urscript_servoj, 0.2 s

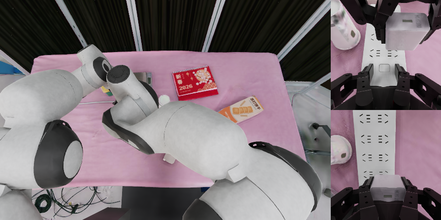R joints 20 33 18 -105 -14 135 128, 521 127 94, -1 -1 -100, -79 61 0, 47. L joints 0 42 0 -96 -31 110 101, 573 150 50, -36 -49 -79, -80 60 0, 40. Camera 248 -18 873, 35 2 -94, 5 -100 0
servoj([0.3440, 0.5734, 0.3107, -1.8355, -0.2497, 2.3630, 2.2253]) # right
rq_move(113) # right
servoj([0.0057, 0.7330, 0.0086, -1.6794, -0.5432, 1.9245, 1.7625]) # left
rq_move(135) # left

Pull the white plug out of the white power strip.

servoj([0.3374, 0.5719, 0.3136, -1.8390, -0.2454, 2.3711, 2.2101]) # right
rq_move(233) # right
servoj([0.0036, 0.7945, 0.0062, -1.6559, -0.5471, 1.9609, 1.7771]) # left
